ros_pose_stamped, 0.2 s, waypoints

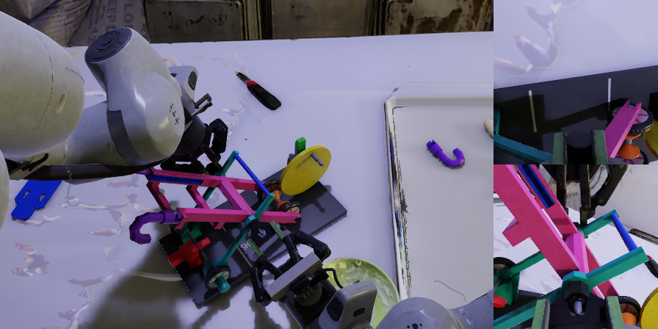R 408 87 129, 81 59 -3, 57 -77 28, 40. L 547 195 133, 16 -23 -96, 59 -76 28, 19. Camera -8 13 846, 62 13 -78, 9 -99 -9
right_pose: {position: {x: 0.4083, y: 0.0874, z: 0.1289}, orientation: {x: -0.643, y: -0.319, z: -0.686, w: 0.119}}
right_gripper: {position: 0.0404}
left_pose: {position: {x: 0.5466, y: 0.1953, z: 0.1330}, orientation: {x: 0.936, y: 0.322, z: 0.042, w: 0.135}}
left_gripper: {position: 0.0191}

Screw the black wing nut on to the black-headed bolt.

right_gripper: {position: 0.0001}
left_gripper: {position: 0.0000}
